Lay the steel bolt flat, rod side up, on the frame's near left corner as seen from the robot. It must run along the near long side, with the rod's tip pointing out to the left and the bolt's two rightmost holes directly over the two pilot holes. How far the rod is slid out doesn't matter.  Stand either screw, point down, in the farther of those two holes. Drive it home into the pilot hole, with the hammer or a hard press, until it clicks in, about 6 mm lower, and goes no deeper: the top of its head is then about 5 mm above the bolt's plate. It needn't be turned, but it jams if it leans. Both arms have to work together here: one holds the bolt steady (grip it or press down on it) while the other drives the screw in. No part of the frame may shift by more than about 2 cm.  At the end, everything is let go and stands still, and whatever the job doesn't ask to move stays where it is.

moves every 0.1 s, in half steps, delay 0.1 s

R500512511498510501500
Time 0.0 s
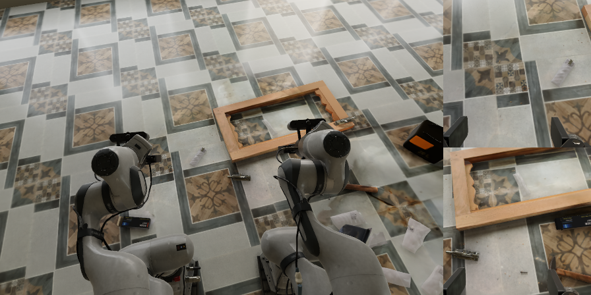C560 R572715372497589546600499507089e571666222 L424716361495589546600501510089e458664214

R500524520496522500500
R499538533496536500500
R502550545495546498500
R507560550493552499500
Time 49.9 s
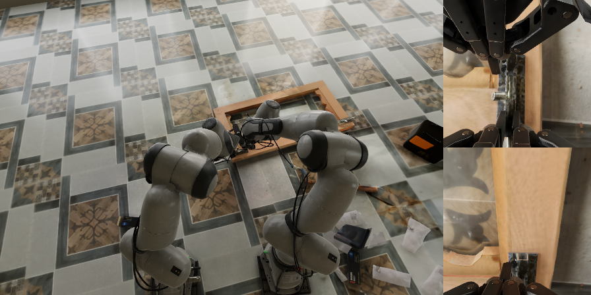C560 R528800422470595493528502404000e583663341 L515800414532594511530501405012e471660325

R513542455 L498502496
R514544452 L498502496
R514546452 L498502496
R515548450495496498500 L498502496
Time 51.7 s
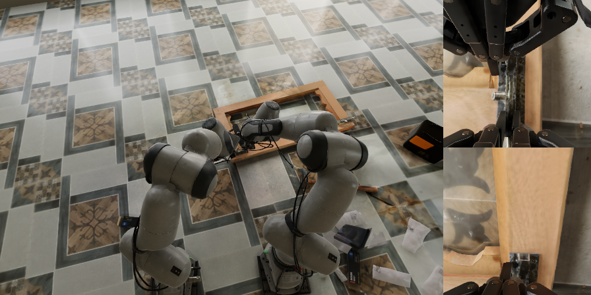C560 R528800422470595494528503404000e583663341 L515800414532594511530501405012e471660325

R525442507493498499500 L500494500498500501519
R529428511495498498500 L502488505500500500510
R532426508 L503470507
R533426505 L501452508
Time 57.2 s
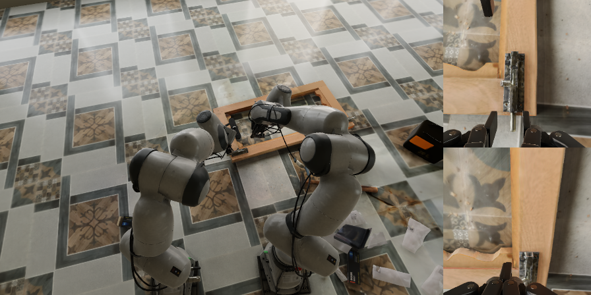C560 R539784428470595491529500404000e584659336 L510786413532594510530500405032e466652317

hold
hold
hold
hold
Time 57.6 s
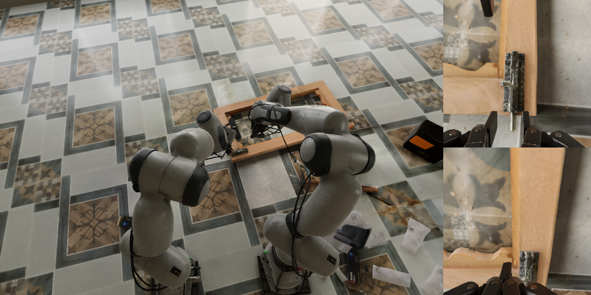C560 R539784428470595491529500404000e584659336 L510786413532594510530500405032e466652317

done
